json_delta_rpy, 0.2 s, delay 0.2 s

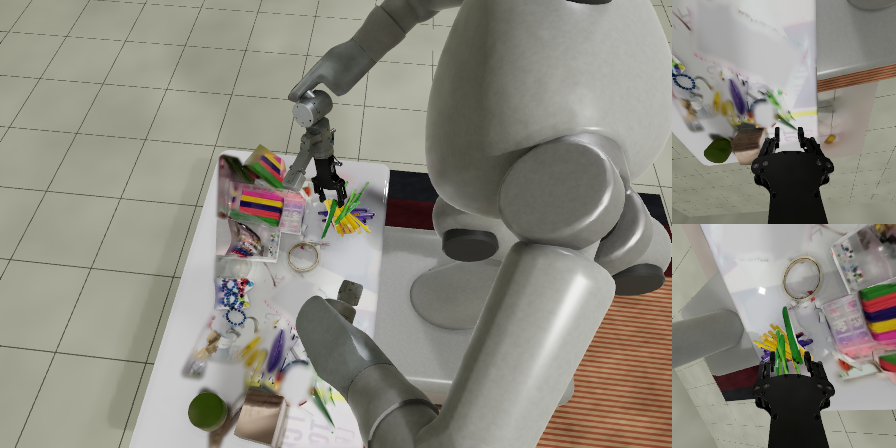R 297 -169 94, -19 35 -92, 86 -40 -33, 52. L 248 265 135, 1 -4 -100, -98 21 -2, 32. Camera 215 500 1100, 5 -51 -86, -99 -11 0

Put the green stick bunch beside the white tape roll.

{"right": {"position": {"x": -0.1, "y": 1.3, "z": -0.8}, "rotation": {"roll": 0.4, "pitch": 0.2, "yaw": 1.9}}, "left": {"position": {"x": 0.1, "y": 6.0, "z": 1.0}, "rotation": {"roll": -0.2, "pitch": 0.0, "yaw": -0.1}, "grip": 0.48}}
